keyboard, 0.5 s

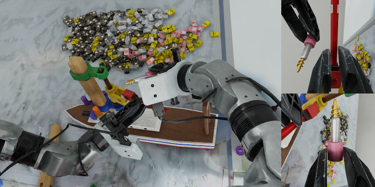R -75 481 381, -66 50 55, -9 -79 61, 19. L -112 522 338, 76 -2 64, 9 99 -6, 8. Camera 717, -17 81 56, 98 21 0

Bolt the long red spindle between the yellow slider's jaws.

R> d9 f18 s2 k2 q2 l7 x19 L> d7 f15 w1 i2 e4 j2 x8
